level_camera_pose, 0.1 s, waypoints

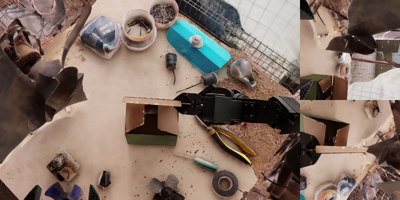R 69 658 253, -67 67 32, 8 -36 93, 2. L -177 651 72, 0 25 97, 100 -1 1, 108. Camera 831, 0 93 36, 100 0 0
R517665313433567532508464593002 L456663268500525597600499501108

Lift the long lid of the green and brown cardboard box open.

R518664316433569526509472596000
